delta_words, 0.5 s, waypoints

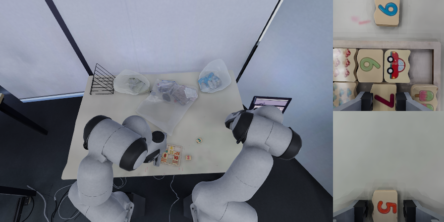R 499 1147 456, 0 100 0, -70 0 71, 41. L -48 1144 319, 0 100 0, 18 0 98, 24. Camera 1158, 0 88 48, 100 1 0

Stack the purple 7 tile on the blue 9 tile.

R close 1 L left 10 up 29 near 4 tipnear 1 close 4
